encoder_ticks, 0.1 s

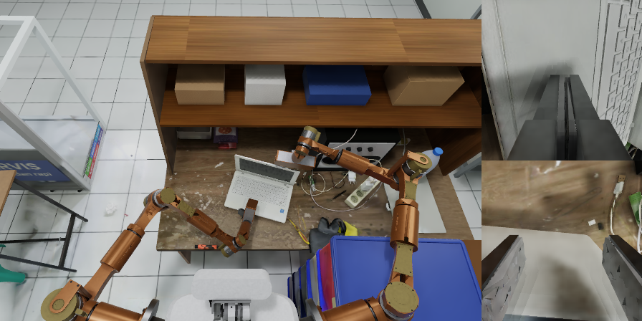R joints 4 53 19 -88 66 88 76, 594 -257 207, 30 -6 -95, -20 -98 0, 37. L joints -10 99 31 -85 -30 72 145, 456 -88 37, 70 -21 -68, 65 -20 73, 0. Camera -6 -6 1338, 48 -2 -88, -1 -100 2
2096,2650,2264,1044,2794,3050,2910,37,1937,3178,2404,1076,1702,2865,3702,0

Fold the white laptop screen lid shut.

2097,2651,2260,1020,2798,3062,2931,37,1937,3178,2404,1076,1702,2865,3702,0
